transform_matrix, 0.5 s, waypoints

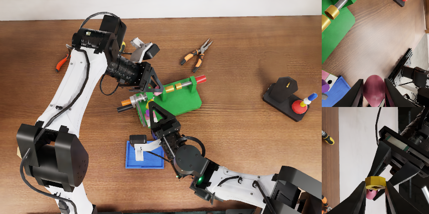R 292 53 223, 90 44 3, -2 -3 100, 21. L 349 40 220, -13 -72 -68, -34 -61 72, 22. Camera 39 34 883, 36 0 -93, -2 -100 -1
right matrix: -0.441 -0.018 0.897 0.292 0.897 -0.025 0.441 0.053 0.015 1.000 0.027 0.223; gripper: 0.021
left matrix: 0.933 -0.336 -0.129 0.349 -0.320 -0.612 -0.723 0.040 0.164 0.716 -0.679 0.220; gripper: 0.022

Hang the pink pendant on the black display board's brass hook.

right gripper: 0.009
left matrix: 0.928 -0.352 -0.121 0.346 -0.325 -0.607 -0.725 0.041 0.182 0.712 -0.678 0.226; gripper: 0.008
